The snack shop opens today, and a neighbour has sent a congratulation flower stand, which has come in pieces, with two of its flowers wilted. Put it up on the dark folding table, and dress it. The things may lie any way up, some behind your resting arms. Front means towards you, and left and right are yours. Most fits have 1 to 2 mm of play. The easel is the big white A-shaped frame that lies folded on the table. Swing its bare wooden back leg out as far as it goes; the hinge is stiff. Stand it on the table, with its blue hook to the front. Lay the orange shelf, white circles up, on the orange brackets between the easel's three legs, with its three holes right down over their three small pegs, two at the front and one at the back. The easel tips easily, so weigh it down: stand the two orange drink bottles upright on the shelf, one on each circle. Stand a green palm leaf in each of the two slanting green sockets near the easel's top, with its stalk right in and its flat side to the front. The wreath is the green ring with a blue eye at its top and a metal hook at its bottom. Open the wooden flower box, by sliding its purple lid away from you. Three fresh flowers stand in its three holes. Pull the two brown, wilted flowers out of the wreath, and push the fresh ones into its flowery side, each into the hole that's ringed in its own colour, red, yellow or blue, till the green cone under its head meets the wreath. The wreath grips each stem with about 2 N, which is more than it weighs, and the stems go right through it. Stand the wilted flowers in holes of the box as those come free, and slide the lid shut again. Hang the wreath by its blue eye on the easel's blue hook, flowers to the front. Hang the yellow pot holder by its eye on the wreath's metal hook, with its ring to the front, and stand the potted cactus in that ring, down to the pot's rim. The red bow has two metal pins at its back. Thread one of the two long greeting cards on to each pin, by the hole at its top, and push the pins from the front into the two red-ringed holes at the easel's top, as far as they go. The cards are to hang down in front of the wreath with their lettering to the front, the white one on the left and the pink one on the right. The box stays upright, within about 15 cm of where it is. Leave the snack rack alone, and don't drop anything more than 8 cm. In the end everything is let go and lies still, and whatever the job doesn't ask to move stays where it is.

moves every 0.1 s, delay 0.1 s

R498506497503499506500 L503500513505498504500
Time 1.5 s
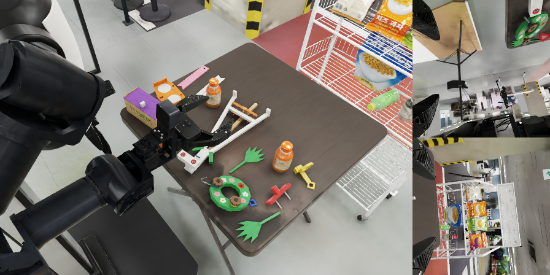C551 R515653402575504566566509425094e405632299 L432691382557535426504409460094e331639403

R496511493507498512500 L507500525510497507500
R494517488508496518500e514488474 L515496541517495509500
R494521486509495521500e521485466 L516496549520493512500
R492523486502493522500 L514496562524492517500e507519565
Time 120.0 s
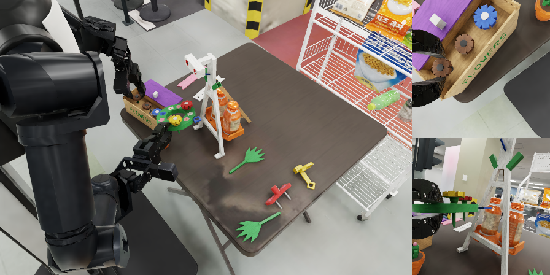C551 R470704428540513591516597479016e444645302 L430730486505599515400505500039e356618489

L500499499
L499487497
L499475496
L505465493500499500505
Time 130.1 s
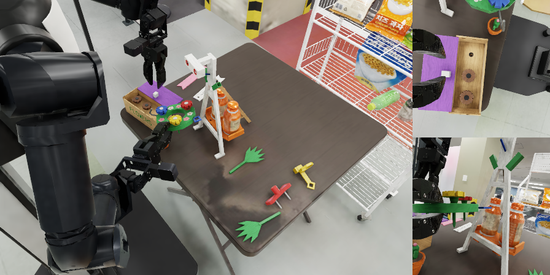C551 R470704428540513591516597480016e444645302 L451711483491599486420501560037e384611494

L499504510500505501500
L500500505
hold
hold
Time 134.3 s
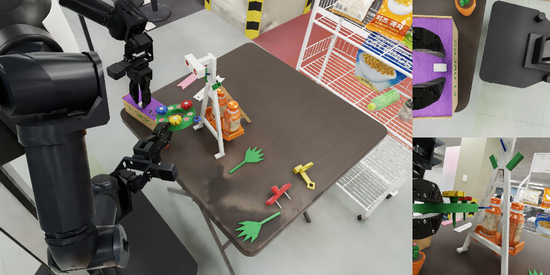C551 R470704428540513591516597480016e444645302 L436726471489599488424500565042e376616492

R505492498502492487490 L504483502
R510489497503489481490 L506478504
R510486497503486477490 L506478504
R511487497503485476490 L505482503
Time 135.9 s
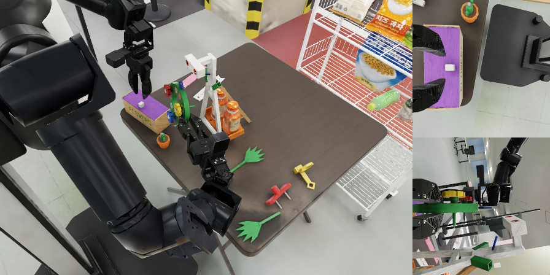C551 R483684422456494590589512544016e479638309 L437715473489599488424499565045e374612495

R528489511503494489490
R529492516502498494490
R530494518
R524496514
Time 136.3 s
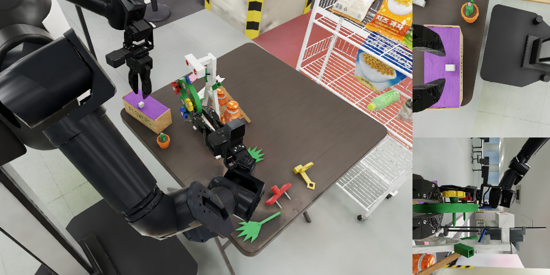C551 R493680426449498586586499551016e485637317 L438715473489599488424499565045e374612495

R519496512
R510499506
R504499503
hold
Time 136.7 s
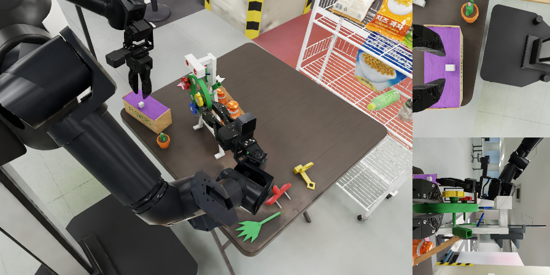C551 R499680429449498586586499551016e487638322 L438715473489599488424499565045e374612495

R499498502
R499498502
R499499501
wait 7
R501499500
R502499500499499501490
R503499499
R504500499
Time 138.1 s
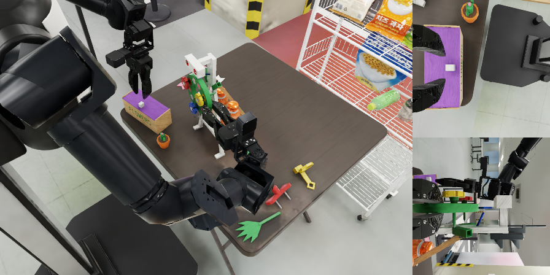C551 R500679429449498586586500551016e487638323 L438715473489599488424499565045e374612495

R503501499
R504501501
R503500502
R504500502
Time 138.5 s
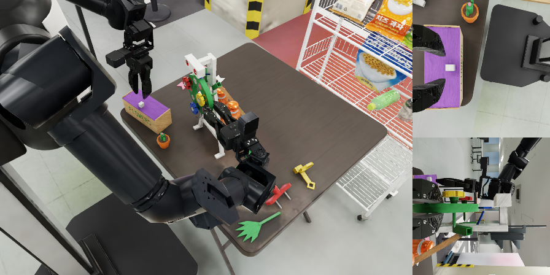C551 R501679429448498586586500552016e487638323 L438715473489599488424499565045e374612495

R504500501
R504501501
R503501501
R503501502
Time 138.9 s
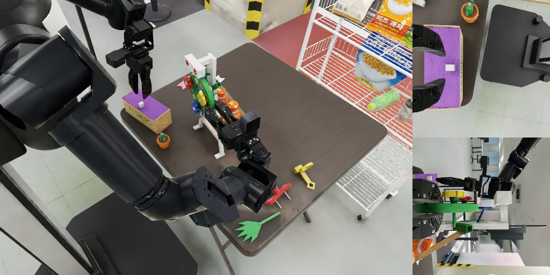C551 R501680430448498586586500552016e487638325 L438715473489599488424499565045e374612495

R504501502
R505501502
R506501502
R505502502
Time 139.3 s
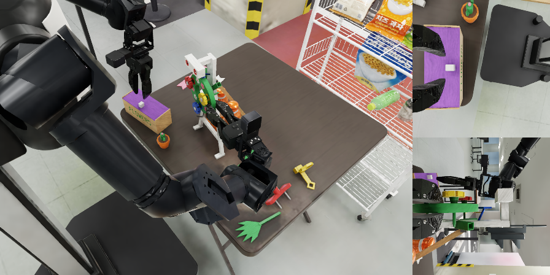C551 R503680431448498586586500552016e487638327 L438715473489599488424499565045e374612495

R505502502
R505502502
R505501502
R505502502
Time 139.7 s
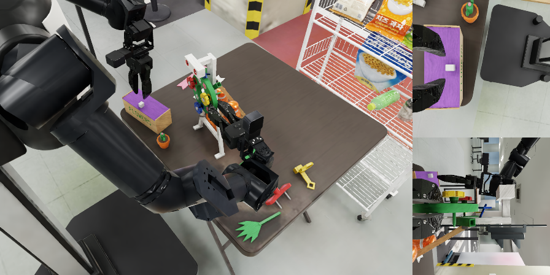C551 R504681432448498586586500552016e488639330 L438715473489599488424499565045e374612495

R505502501
R505502502
R505502502
R505502502
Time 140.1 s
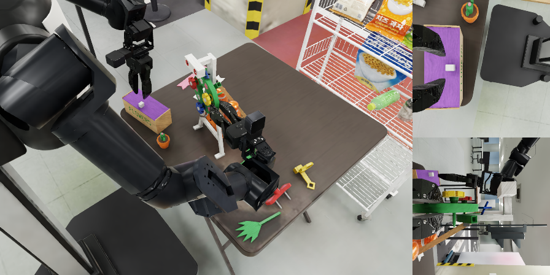C551 R505682432448498586586500552016e488639333 L438715473489599488424499565045e374612495

R504503500
R503504500
R502503500
R501502499
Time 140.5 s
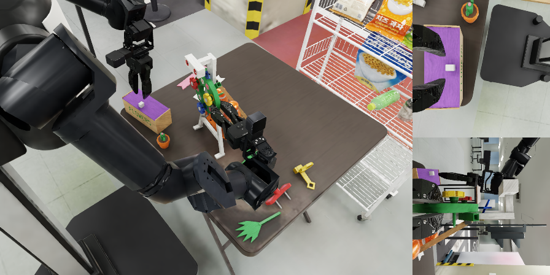C551 R506683433448498586586500552016e487639336 L438715473489599488424499565045e374612495

R501501499
R501501499
R501501499
R501501499
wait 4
R501501499500500500520
R501501498500500500520
